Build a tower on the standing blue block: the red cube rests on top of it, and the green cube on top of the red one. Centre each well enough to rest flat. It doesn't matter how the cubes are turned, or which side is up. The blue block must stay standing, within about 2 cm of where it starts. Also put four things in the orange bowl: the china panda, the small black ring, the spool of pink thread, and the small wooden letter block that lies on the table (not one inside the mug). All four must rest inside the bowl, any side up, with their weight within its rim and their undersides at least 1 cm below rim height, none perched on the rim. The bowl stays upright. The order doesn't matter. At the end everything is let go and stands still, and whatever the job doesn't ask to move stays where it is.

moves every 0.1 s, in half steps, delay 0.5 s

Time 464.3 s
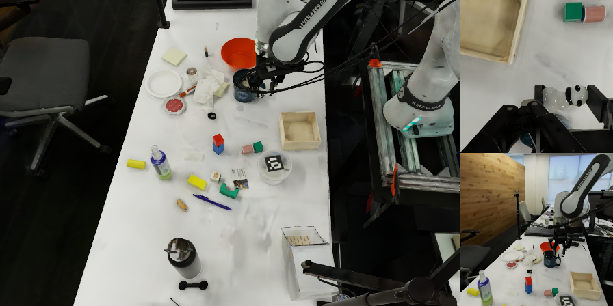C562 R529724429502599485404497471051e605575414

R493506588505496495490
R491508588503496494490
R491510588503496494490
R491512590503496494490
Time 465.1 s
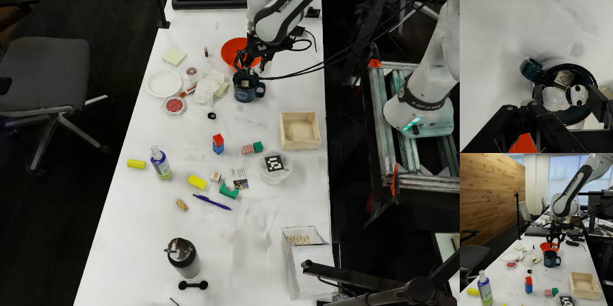C562 R522728457500600492406497466051e597582422

R490530584503496494490
R490534582503496494490
R491542578503496494490
R489548575503496494490
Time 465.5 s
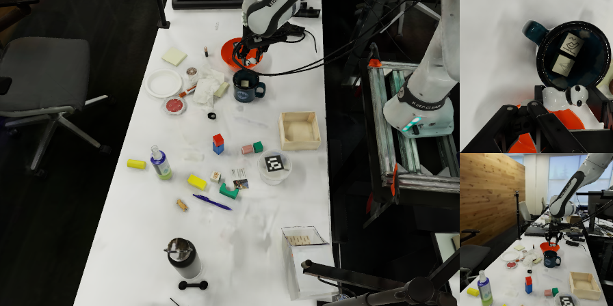C562 R519731469499600494406497465051e593587426

R489558567503496494490
R490564561
R490568547502498498490
R492564533
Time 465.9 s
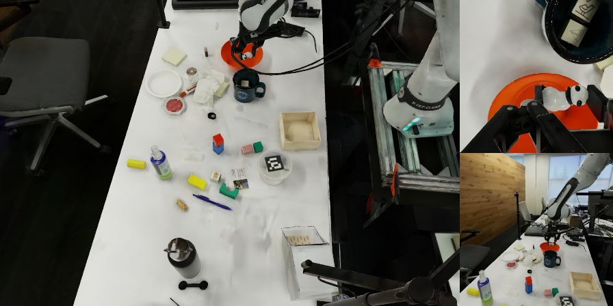C562 R516738483499600497407498462051e588595432

R492554523
R493530515
R492518511502500500490
R495512507
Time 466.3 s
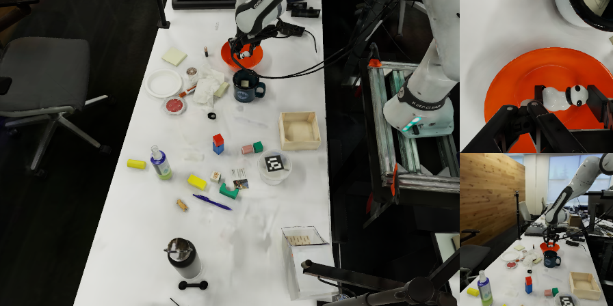C562 R515748492501600499408500461051e583604437

R495510505
R499510504
R499508504
R499506504
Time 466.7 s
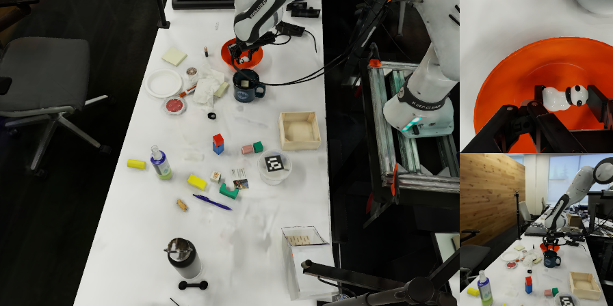C562 R515757495501600500408501460051e580612440

R499506504
R499504504
R499498504
R499494504
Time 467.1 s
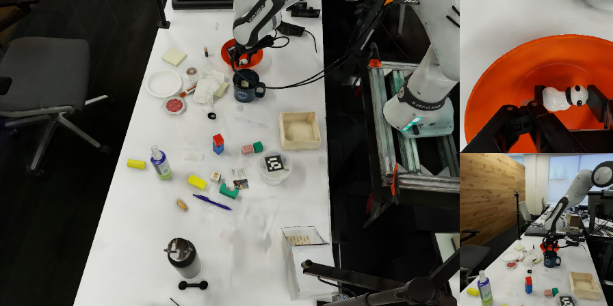C562 R514761495501600500409501459051e579615440

R501492504500502502514
R502492502498502502512
R502492502498502502512
R502490502500502500506
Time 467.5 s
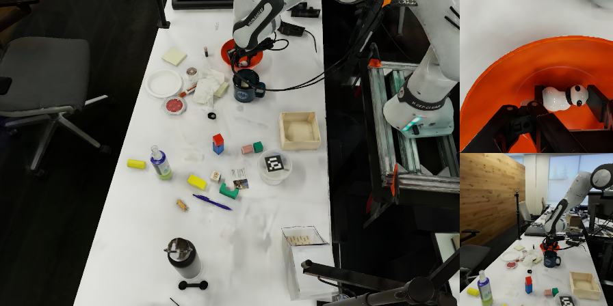C562 R514763495501600500409501459051e578617441

R502490502
R502490500
R502490498
R502490498
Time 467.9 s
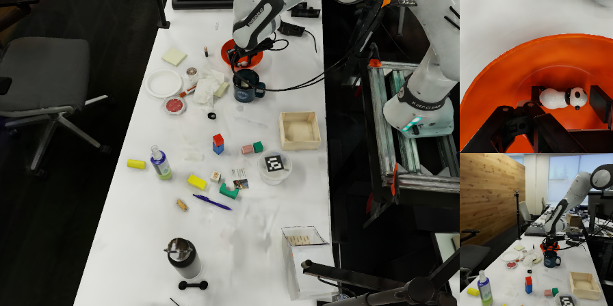C562 R514764495501600500409501459063e578617441

R502490498
R504492499
R505492497
R507496497
R507498495
R507498495
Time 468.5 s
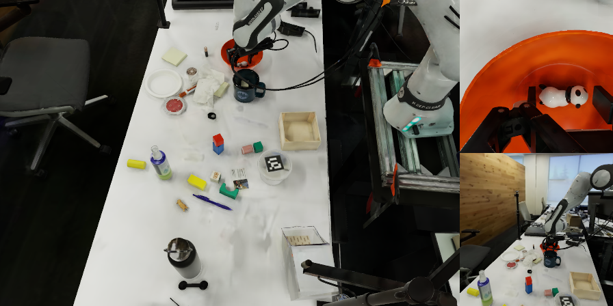C562 R514763496500600500409500459063e578617441

R507500495
R505498497
R503498496
hold
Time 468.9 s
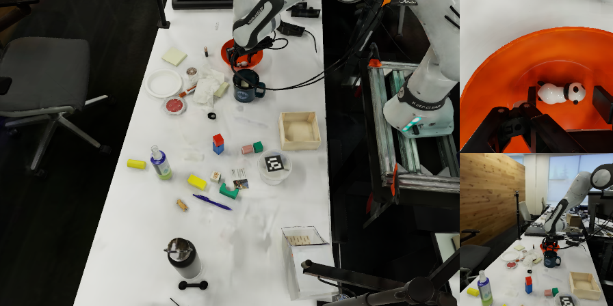C562 R513763496500600501409500459063e578616441

hold
hold
hold
hold
